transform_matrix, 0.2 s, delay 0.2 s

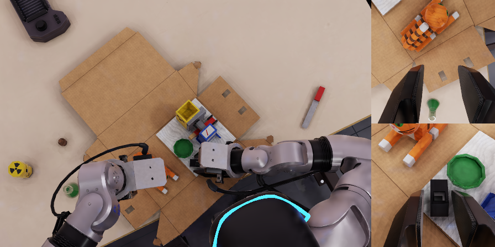R 211 -3 21, 34 67 -66, 88 -47 -2, 29. L 224 139 118, 0 -18 -98, -97 25 -4, 36. Camera 123 67 918, 20 -9 -98, -41 -91 0
right matrix: 0.324 0.884 0.338 0.211 0.573 -0.468 0.673 -0.003 0.753 -0.024 -0.658 0.021; gripper: 0.029
left matrix: -0.258 -0.966 -0.004 0.224 -0.950 0.254 -0.183 0.139 0.177 -0.044 -0.983 0.118; gripper: 0.036

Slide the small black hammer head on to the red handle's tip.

right matrix: 0.327 0.882 0.341 0.203 0.569 -0.471 0.674 -0.017 0.755 -0.026 -0.655 0.052; gripper: 0.030
left matrix: -0.257 -0.966 -0.005 0.225 -0.950 0.254 -0.183 0.138 0.178 -0.043 -0.983 0.118
